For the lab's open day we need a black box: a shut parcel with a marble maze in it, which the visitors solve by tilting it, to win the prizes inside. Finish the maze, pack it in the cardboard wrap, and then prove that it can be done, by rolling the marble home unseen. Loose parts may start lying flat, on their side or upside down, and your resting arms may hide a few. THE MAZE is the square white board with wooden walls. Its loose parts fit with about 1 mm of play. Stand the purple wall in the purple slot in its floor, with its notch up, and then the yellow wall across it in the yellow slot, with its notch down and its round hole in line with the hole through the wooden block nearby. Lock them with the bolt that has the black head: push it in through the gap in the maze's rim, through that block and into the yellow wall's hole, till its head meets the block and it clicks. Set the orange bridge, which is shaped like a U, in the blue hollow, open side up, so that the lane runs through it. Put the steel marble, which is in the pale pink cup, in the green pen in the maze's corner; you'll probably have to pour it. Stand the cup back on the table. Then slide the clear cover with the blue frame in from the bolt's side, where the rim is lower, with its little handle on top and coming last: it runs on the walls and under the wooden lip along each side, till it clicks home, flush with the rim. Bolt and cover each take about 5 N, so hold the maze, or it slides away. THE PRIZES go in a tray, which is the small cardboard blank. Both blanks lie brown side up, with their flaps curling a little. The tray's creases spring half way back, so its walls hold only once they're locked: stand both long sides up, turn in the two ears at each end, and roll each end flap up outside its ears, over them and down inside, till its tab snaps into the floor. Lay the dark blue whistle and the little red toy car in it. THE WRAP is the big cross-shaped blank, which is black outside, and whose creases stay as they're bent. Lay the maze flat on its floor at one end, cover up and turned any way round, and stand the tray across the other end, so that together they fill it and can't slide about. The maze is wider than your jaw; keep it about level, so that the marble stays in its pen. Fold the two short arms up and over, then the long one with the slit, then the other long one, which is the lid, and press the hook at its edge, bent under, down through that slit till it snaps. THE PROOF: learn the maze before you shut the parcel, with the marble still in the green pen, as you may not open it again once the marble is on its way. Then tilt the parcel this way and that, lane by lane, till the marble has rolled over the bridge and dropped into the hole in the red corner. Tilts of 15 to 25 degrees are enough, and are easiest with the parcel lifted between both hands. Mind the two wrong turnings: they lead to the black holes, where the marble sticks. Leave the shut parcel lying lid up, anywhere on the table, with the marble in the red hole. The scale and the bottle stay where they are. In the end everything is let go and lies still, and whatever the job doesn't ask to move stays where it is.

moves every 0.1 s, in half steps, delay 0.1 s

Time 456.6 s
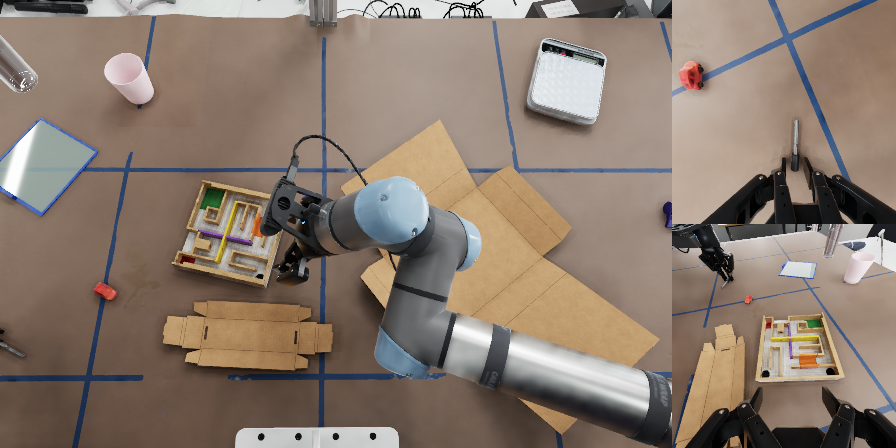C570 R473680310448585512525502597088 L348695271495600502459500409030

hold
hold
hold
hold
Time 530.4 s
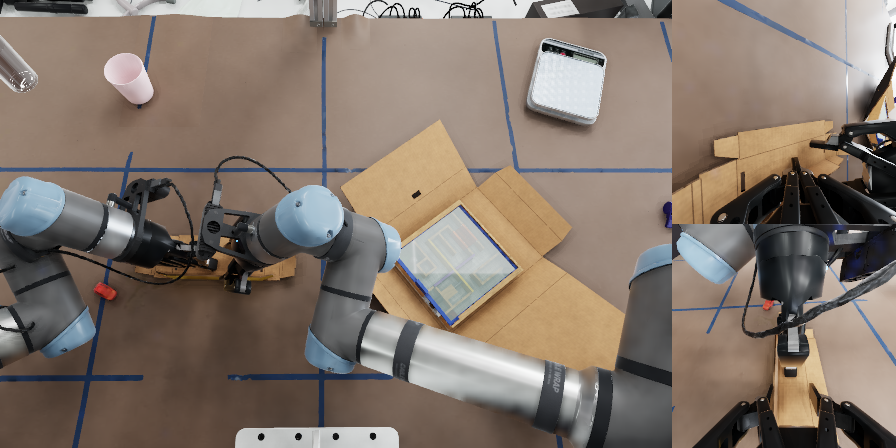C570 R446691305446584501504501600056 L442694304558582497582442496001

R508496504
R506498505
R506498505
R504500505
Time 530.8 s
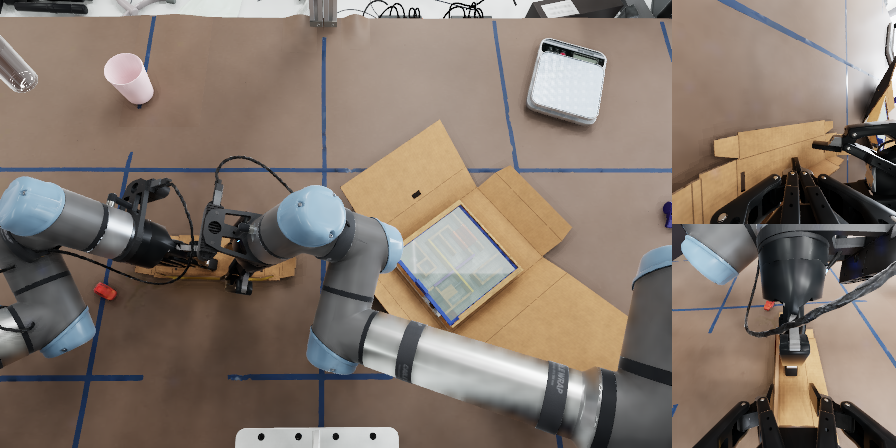C570 R447690304446584502504501600056 L442694304558582497582442496001

R504500505
R504500505
hold
hold
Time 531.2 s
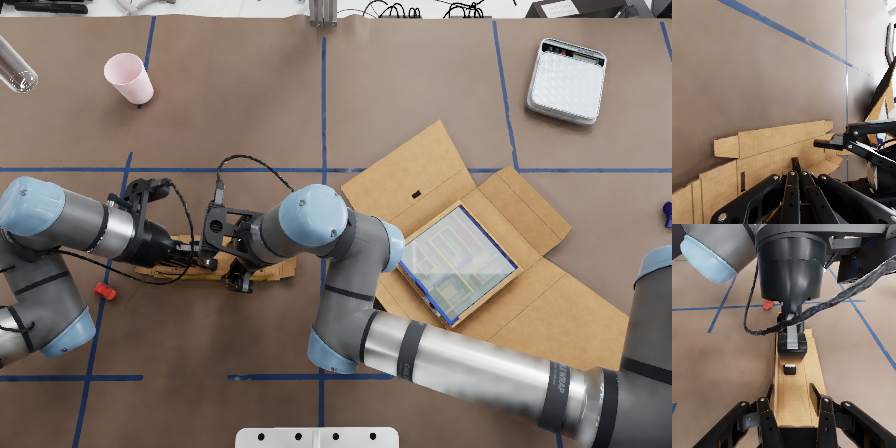C570 R447690305446584502504500600056 L442694304558582497582442496001

hold
hold
hold
hold
R497502503498500501532
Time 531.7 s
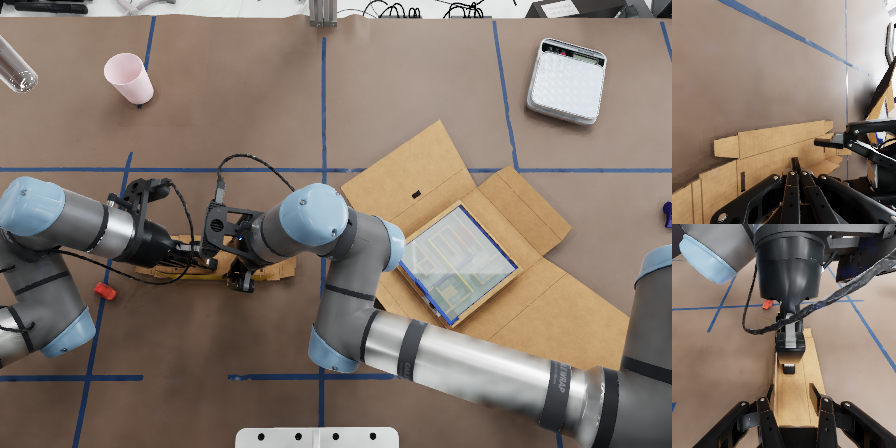C570 R447690305446584502504500600056 L442694304558582497582442496001

R496502508496500501532
R495504512496500499532
R492500515494500500531
R490498516494500500517
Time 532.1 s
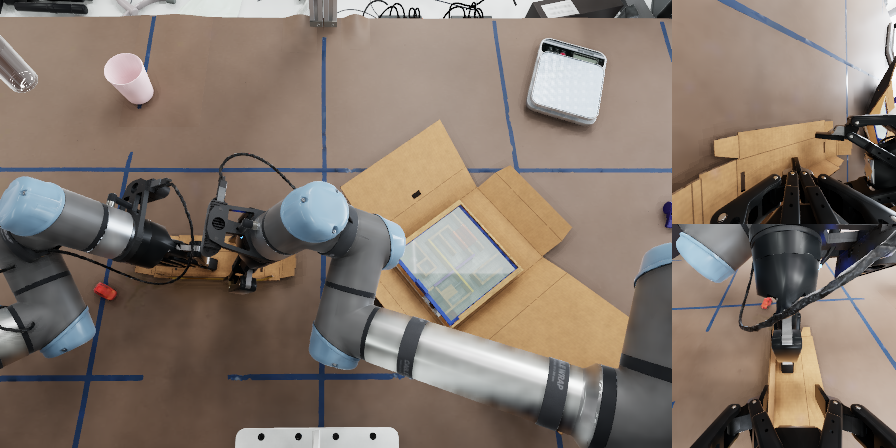C570 R448691306446584501504501600071 L442694304558582497582442496001

R490498516
R491498513
R491498513496500501500
R491498511
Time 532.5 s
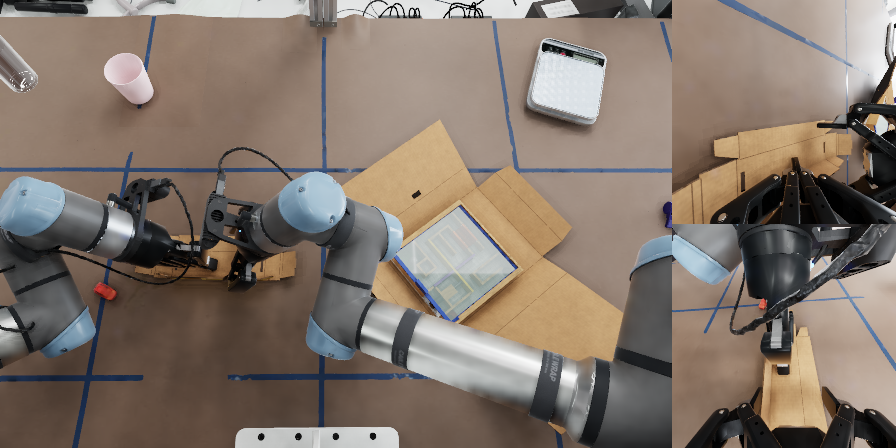C570 R447691308446584499504503600088 L442694304558582497582442496001

R493498511496500501500
R494498508
R494498506
R495500504
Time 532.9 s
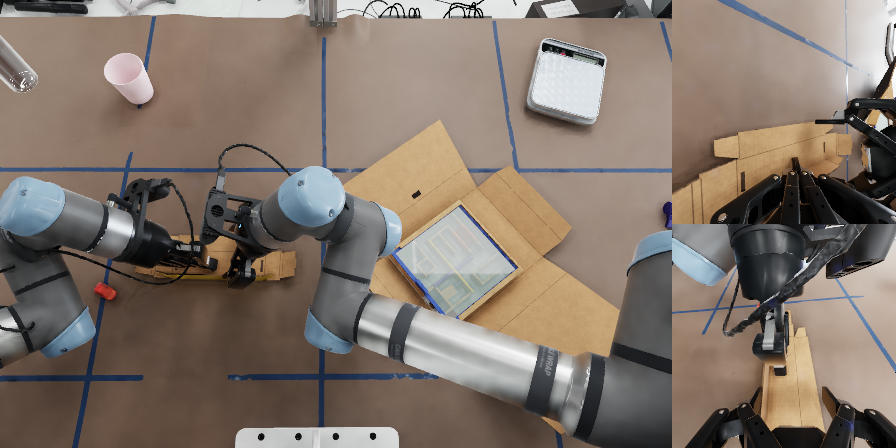C570 R447692309446584498504505600088 L442694304558582497582442496001

R494502502
R496504501
R496504499
R496504499
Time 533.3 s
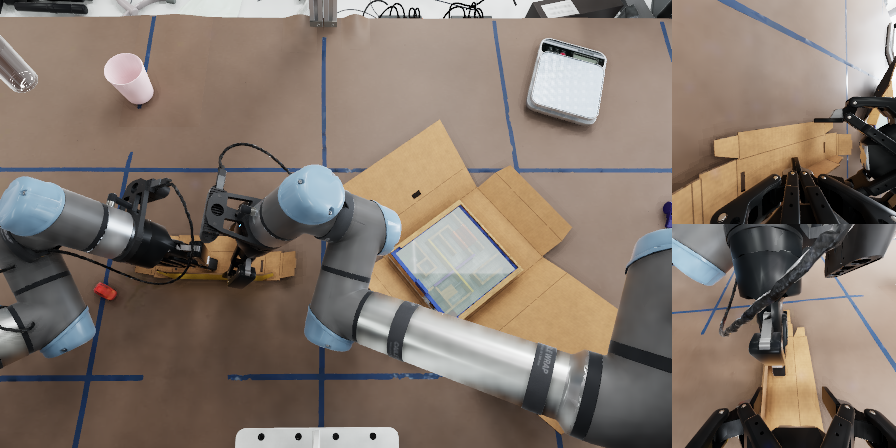C570 R447692310446584498504505600088 L442694304558582497582442496001

R496504499
R496504499
R495504497
R495506497
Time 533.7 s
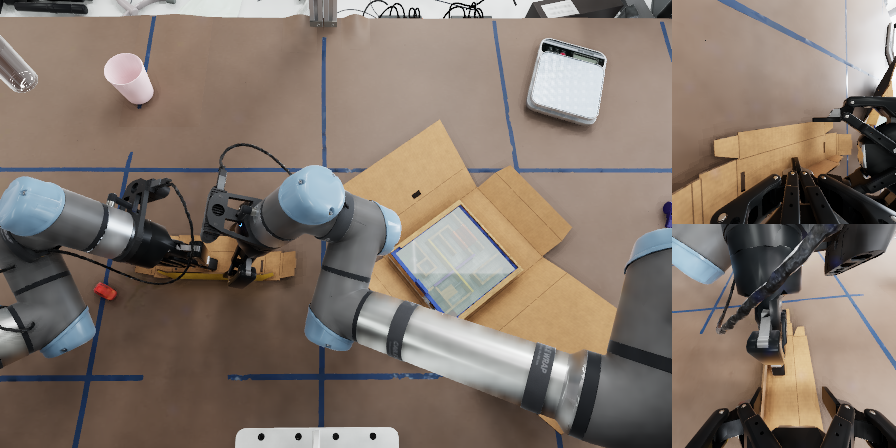C570 R447693310446584498504505600088 L442694304558582497582442496001

R495506497
R495506497
R495508497
R495508497
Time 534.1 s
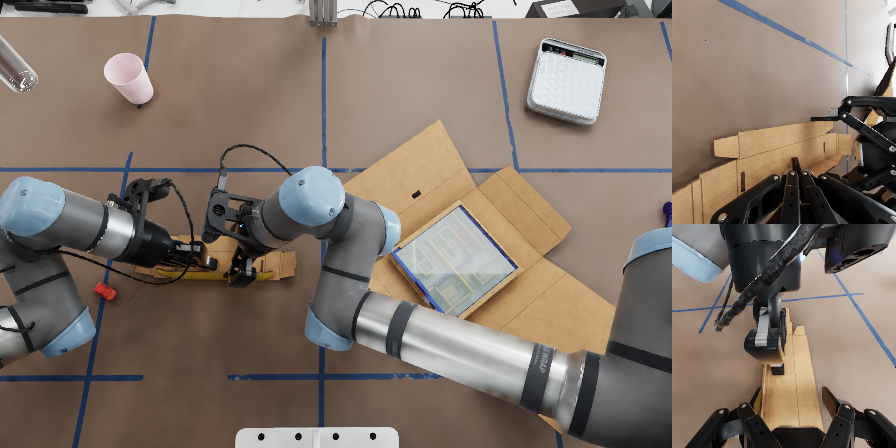C570 R447694310446584498504505600088 L442694304558582497582442496001

R495508497
R497506497
R497504497
R497502497
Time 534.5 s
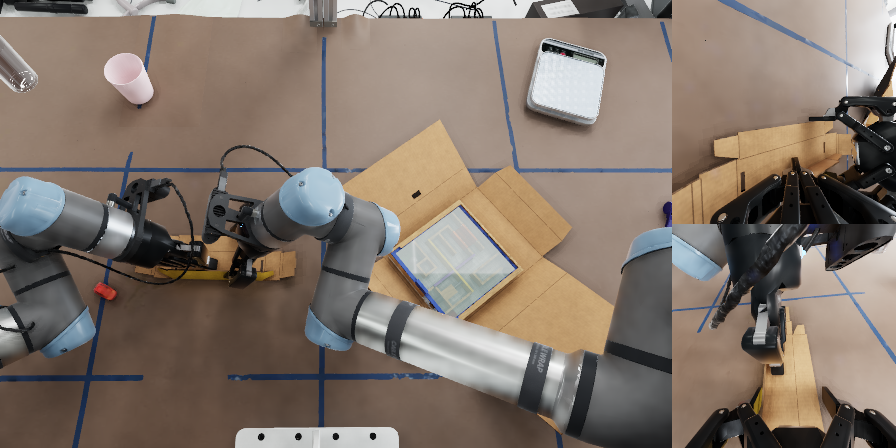C570 R447694310446584498504505600088 L442694304558582497582442496001

R497500497
R497500497
R497500497
R497500497
R497500497
R497500497
R497500497
hold
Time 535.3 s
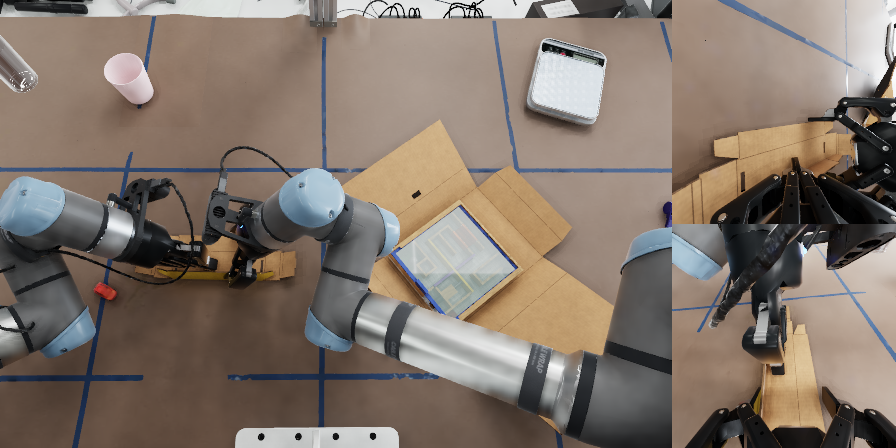C570 R446695310446584498504505600088 L442694304558582497582442496001

hold
R497496499490500501500
R499492496480500502500
R499488496470500503500
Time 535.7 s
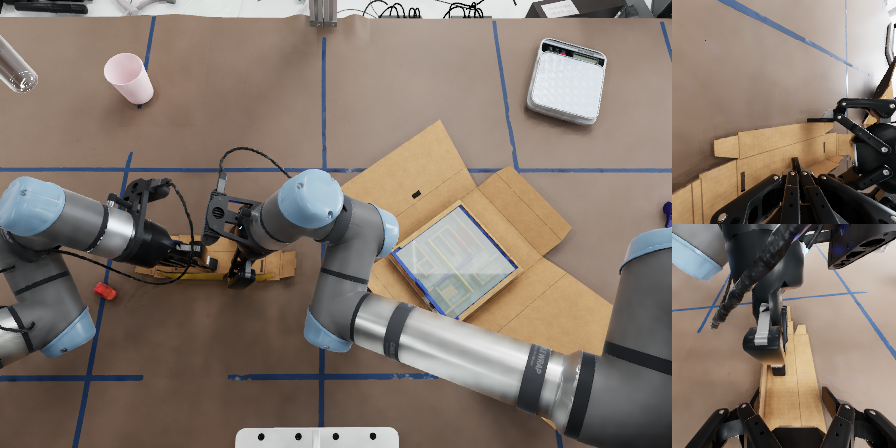C570 R446695309446584498504506600088 L442694304558582497582442496001

R502486499465500502500
R502486493469500501500
R501490491475500501500
R501492491485500500500
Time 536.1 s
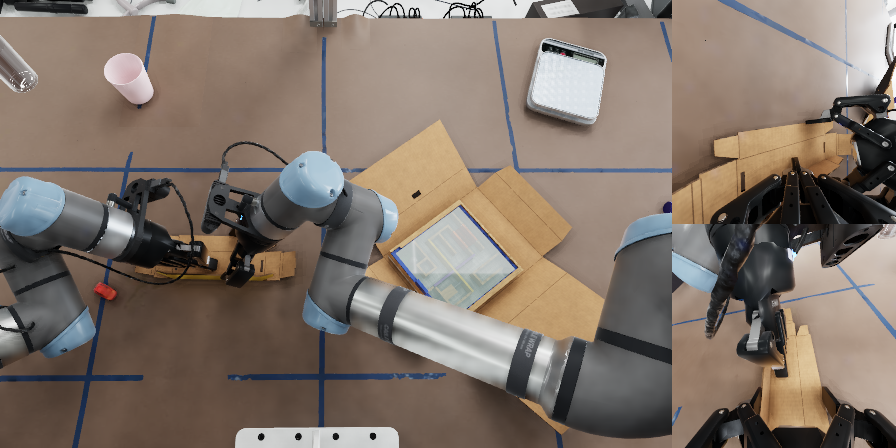C570 R446694308445582486504519598088 L442694304558582497582442496001

R501494491490500501500
R503496489492500500500
R503496489494500500500
R503500491510500499500
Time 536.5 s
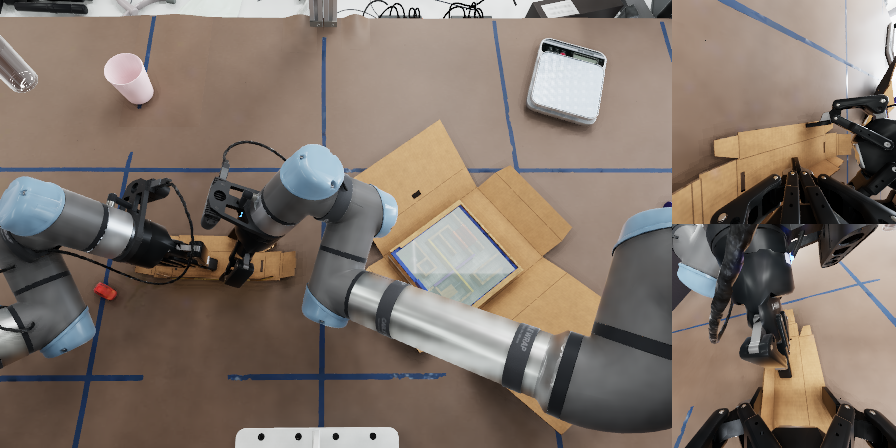C570 R446693307445581482504525597088 L442694304558582497582442496001

R502502493525500499500
R503506495535500499500
R505510494539500498500
R507512496539500498500
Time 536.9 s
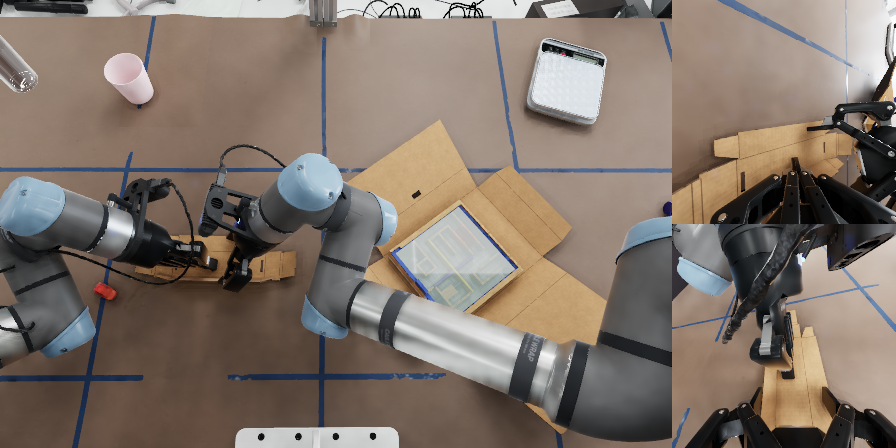C570 R445693306445583488504517598088 L442694304558582497582442496001

R508512498535500498500
R508506500525500499468
R510502499516500497468
R511498501508500500468
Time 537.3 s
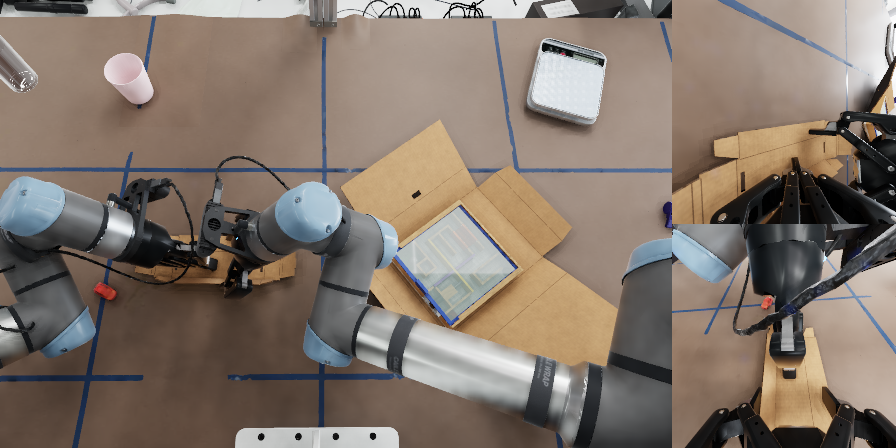C570 R445693305445584500504503600088 L442694304558582497582442496001

R513496500
R513494500502500499483
R513494500
R511494501
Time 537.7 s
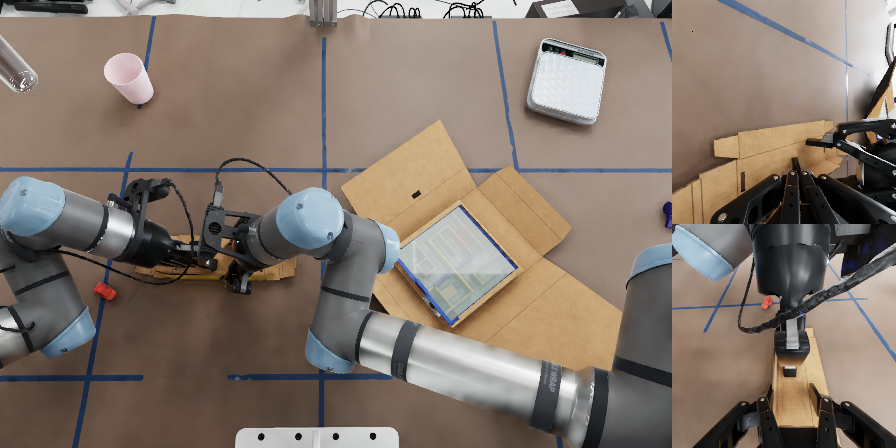C570 R446693305445584502504500600056 L442694304558582497582442496001

R509496501
R509498501
R507500502
R507502502
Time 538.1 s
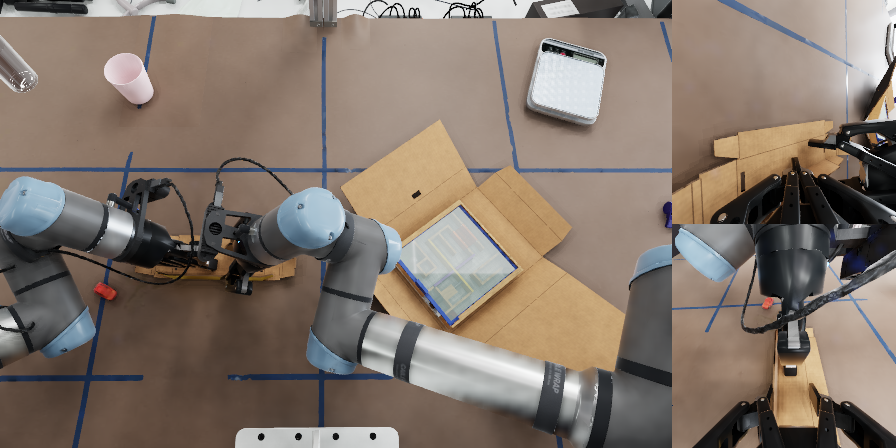C570 R446692305446584502504500600056 L442694304558582497582442496001

R505502503
R505502503
R503502503
hold
